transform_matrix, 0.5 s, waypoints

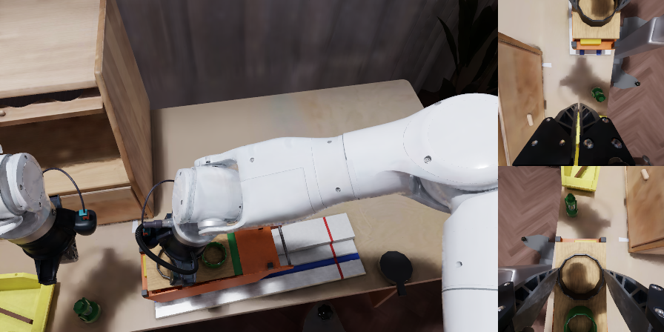R 341 95 129, -3 38 -92, 100 8 1, 70. L 356 274 169, 0 0 -100, -100 -8 0, 0. Camera 88 -12 817, 54 -8 -84, -14 -99 0
right matrix: -0.076 0.997 -0.025 0.341 0.921 0.080 0.381 0.095 0.381 0.006 -0.924 0.129; gripper: 0.070
left matrix: 0.079 -0.997 0.001 0.356 -0.997 -0.079 0.005 0.274 -0.005 -0.001 -1.000 0.169; gripper: 0.000

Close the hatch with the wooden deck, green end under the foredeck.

right matrix: -0.078 0.997 -0.020 0.341 0.946 0.080 0.313 0.094 0.314 0.006 -0.950 0.123; gripper: 0.029
left matrix: 0.078 -0.997 0.001 0.356 -0.997 -0.078 0.005 0.275 -0.005 -0.001 -1.000 0.169
